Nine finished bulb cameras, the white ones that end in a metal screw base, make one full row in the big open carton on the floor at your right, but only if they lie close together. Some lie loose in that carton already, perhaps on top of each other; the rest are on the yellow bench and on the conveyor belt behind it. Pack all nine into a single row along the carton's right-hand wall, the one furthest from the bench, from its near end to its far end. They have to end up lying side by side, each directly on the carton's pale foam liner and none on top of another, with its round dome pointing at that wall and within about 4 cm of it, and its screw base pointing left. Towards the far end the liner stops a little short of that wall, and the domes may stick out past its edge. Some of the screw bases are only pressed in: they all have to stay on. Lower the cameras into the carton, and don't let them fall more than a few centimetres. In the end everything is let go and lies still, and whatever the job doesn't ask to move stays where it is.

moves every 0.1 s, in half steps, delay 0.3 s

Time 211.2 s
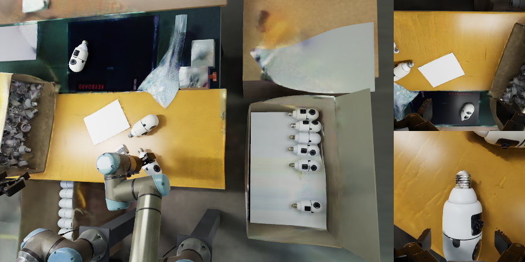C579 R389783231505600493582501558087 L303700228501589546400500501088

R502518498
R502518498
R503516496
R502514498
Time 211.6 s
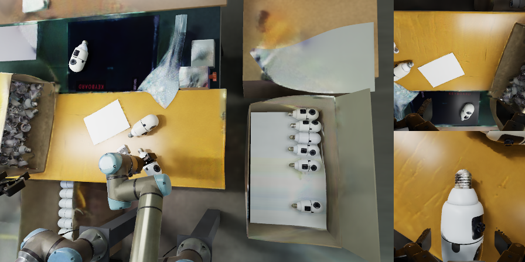C579 R389786230505600493582501558087 L303700228501589546400500501088

R500514498
R500512498
R501512496
R502510498
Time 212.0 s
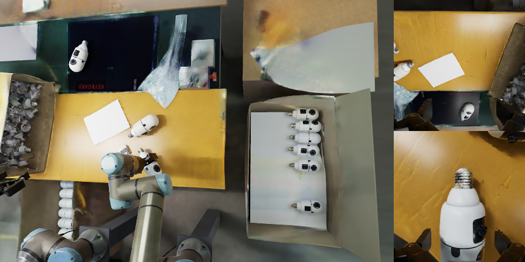C579 R389789230505600493582501558087 L303700228501589546400500501088

R502510498
R502508498
R500508498
R500508498
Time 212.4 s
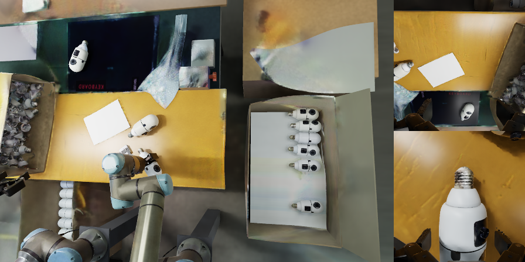C579 R389791230505600492582501558087 L303700228501589546400500501088

R500508498
R500506498
R502506498
R502508498
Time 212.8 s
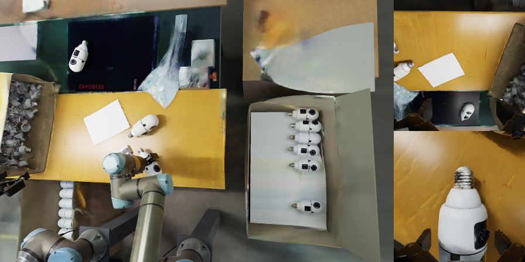C579 R389792230505600492582501558087 L303700228501589546400500501088

R502508498
R500508498
R500506498
R500508498
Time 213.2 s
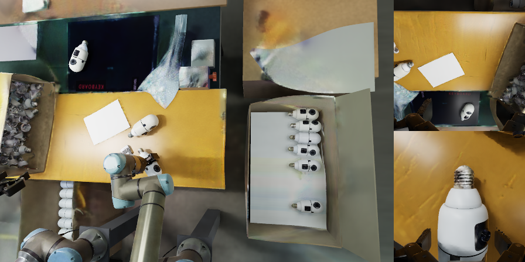C579 R389793230504600493582501558087 L303700228501589546400500501088

R500508498
R500506498
hold
hold
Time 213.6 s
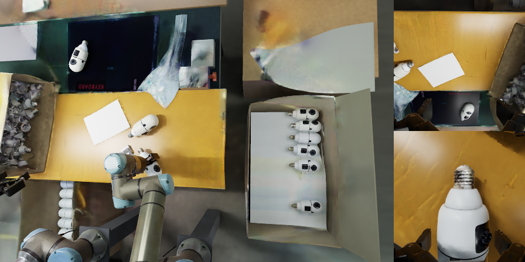C579 R389794230504600493582501558087 L303700228501589546400500501088

hold
R500500498500500498460
R502500498500500498460
R502500500500500500460
R500500500500500500460
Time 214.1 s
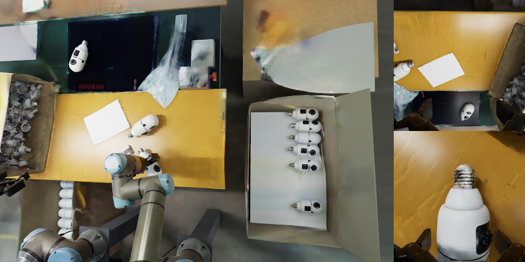C579 R389794230505600492582501558087 L303700228501589546400500501088

R500500500500500500460
R500500500500500500460
R500500500500500500460
hold
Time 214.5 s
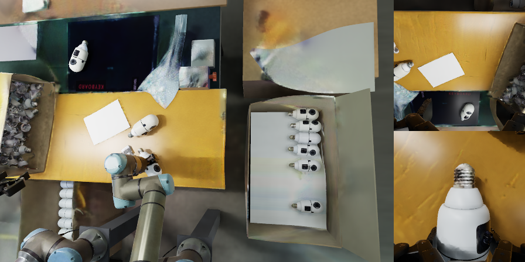C579 R389794230505600492582500558069 L303700228501589546400500501088

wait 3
R500488500
R500478500
R500466502
R499464504
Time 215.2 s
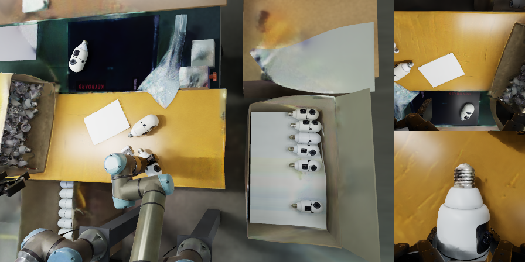C579 R389794229505600492582500558069 L303700228501589546400500501088

R499464504
R499466504
R499476504
R499486504
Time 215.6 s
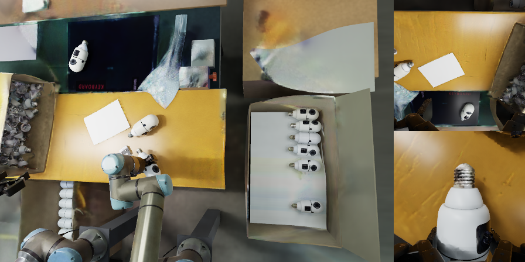C579 R389789229505600492582500558069 L303700228501589546400500501088

R500496502
R500496502
R500496502
hold
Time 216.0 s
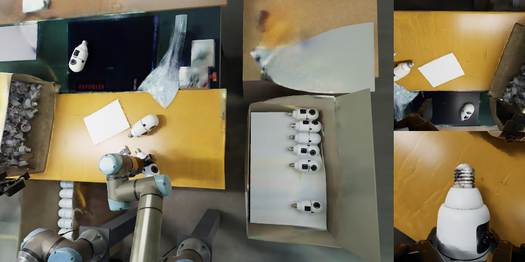C579 R389786229505600492582500558069 L303700228501589546400500501088

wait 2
R513500506
R545500518
R596500531
R646502536
R685502533
R710502521502500500490
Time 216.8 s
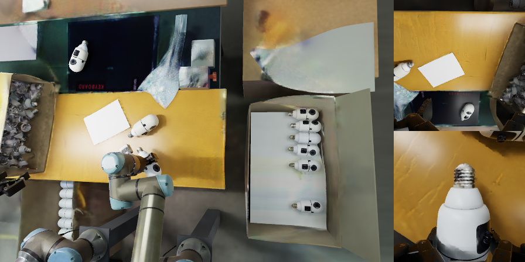C579 R394785232505600493582500558069 L303700228501589546400500501088

R723502503
R725504481
R714504461
R692504447
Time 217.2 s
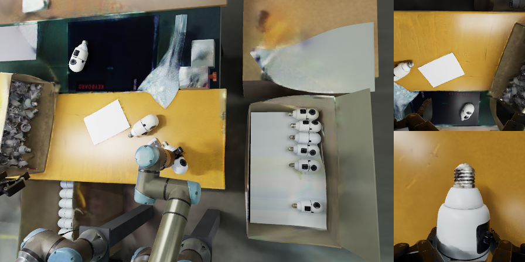C579 R427785237505600493582500558069 L303700228501589546400500501088

R661502442498500500490
R619502448
R572502462
R530502481
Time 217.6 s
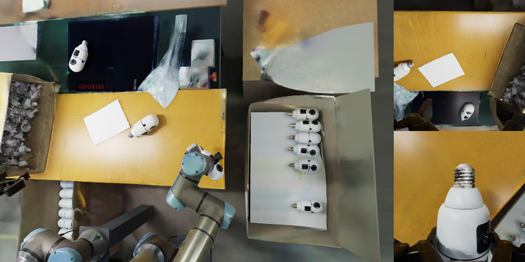C579 R465786231505600494582500558069 L303700228501589546400500501088

R507502493
hold
hold
hold
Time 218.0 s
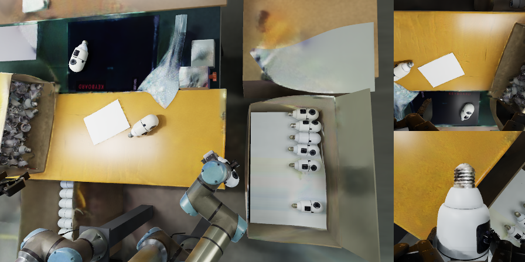C579 R478786225505600493582500558069 L303700228501589546400500501088

R506504501498498500490
R525508509496494499490
R554518518496490499490
R586528528494484499490
R614542531492478499490
R639556531488472498490
R658572526488470498490
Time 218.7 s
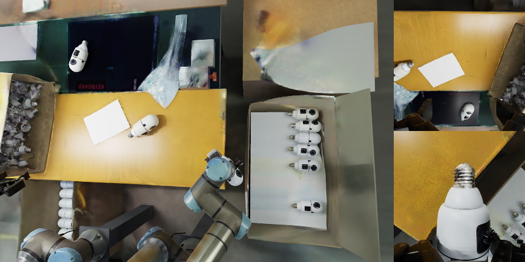C579 R484788227506599491579501561069 L303700228501589546400500501088

R674590517486466499490
R684610505484464501490
R691630488481462503490
R690646471481462505490
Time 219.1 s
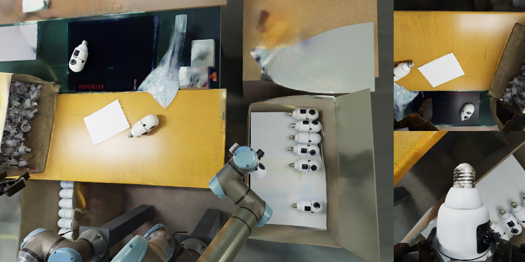C579 R509799232509599486567505574069 L303700228501589546400500501088

R683660452480462509490
R670672435480462511490
R653678420479462513490
R634680408479464513490
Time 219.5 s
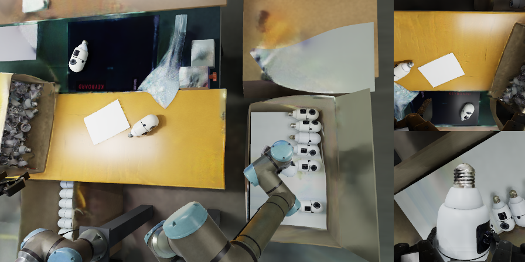C579 R543823229511597477548515587069 L303700228501589546400500501088

R613676400479466513490
R589668398481470513490
R567654400485474514490
R549636409487478514490
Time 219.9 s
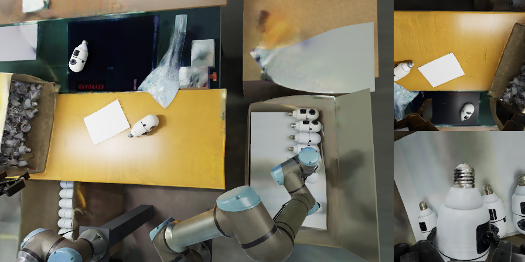C579 R571854214511594467525530592069 L303700228501589546400500501088

R534612423490482512490
R521582441492486509490
R511550463495492505490
R503522484
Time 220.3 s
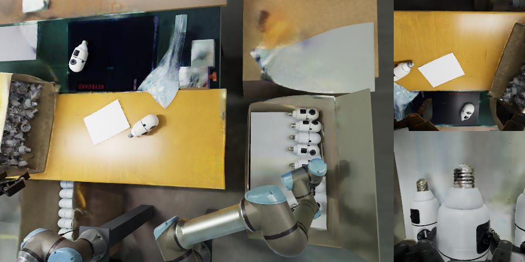C579 R583881197509591460507540592069 L303700228501589546400500501088

R502508498
hold
hold
hold
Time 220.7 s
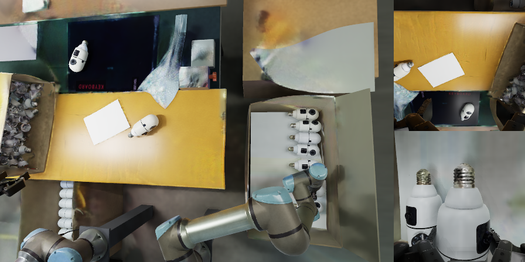C579 R585890191508590458501542591069 L303700228501589546400500501088

hold
R500506498
R501510496
R501514494
R501512494
R501510494
R501508494
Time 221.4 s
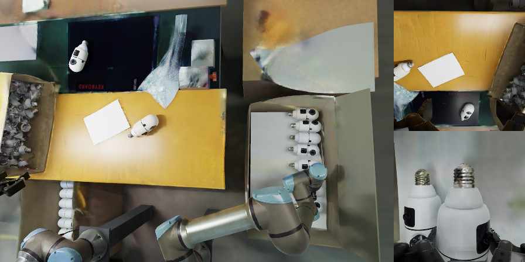C579 R585891190508590458501542591069 L303700228501589546400500501088

R501508494
R501508496
R501508496
R502508498
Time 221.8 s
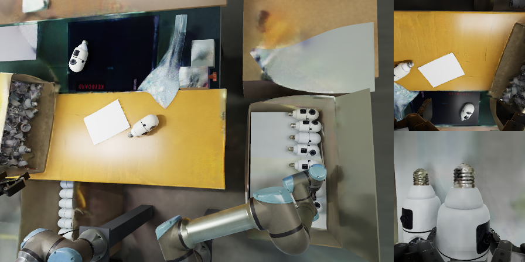C579 R585893189508590458501542591069 L303700228501589546400500501088

R502506498
R502504498
R500504498
R500506498
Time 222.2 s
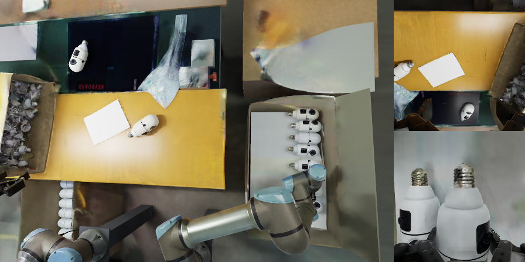C579 R585895189508590458501542591069 L303700228501589546400500501088

R500506500
R500506500
R502506500
R502506500
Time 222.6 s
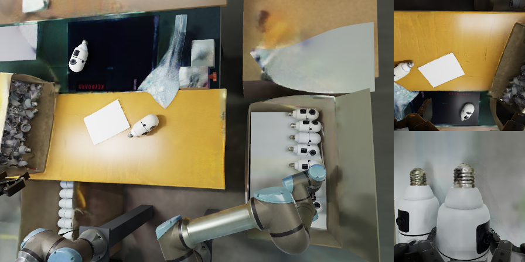C579 R585895189508590458501542591069 L303700228501589546400500501088

R502506500
R500504500
R500506500
hold
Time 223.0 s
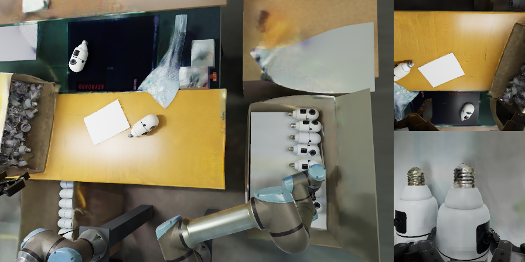C579 R585896189508590458501542591069 L303700228501589546400500501088

hold
hold
hold
R502500500500500500514
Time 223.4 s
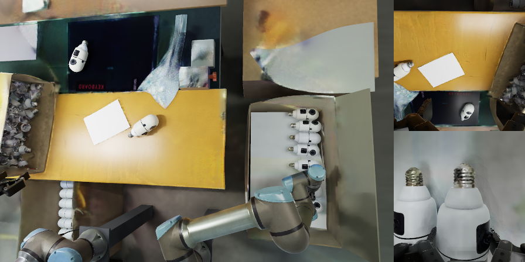C579 R585897189508590458501542591069 L303700228501589546400500501088

R500500500500500500510
R500500500500500500510
R498500500500500500507
hold
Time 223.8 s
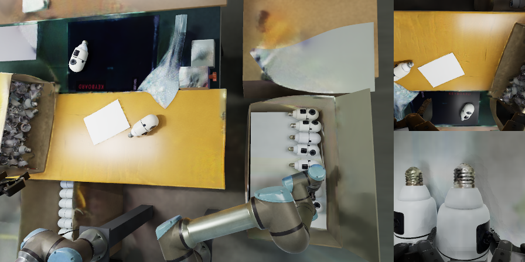C579 R585897189508590458501542591070 L303700228501589546400500501088

hold
hold
hold
hold
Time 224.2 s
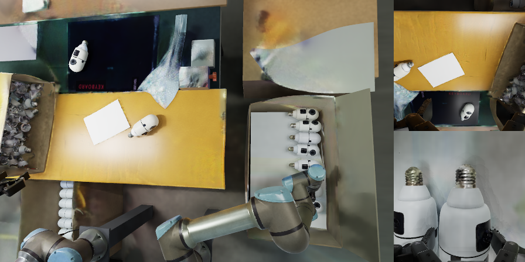C579 R585897189508590458501542591078 L303700228501589546400500501088

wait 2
R502490500
R502482502
R502476502
R501474504
R501482492
R502490480
R501498470
R501498470
